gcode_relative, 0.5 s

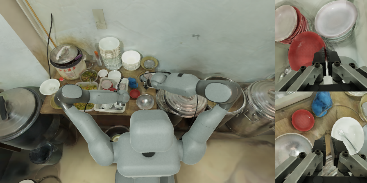R 516 -23 222, 50 18 -85, 74 -60 32, 12. L 533 211 82, 57 24 -79, -4 -95 -31, 2. Camera -144 43 1189, 52 0 -85, -3 -100 -1

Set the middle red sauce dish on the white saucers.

T1 G91 G1 X0.0 Y0.0 Z0.0 A0.0 B0.0 C0.0 S11.3
T2 G91 G1 X29.1 Y-31.6 Z22.4 A0.0 B0.1 C0.1 S0.0
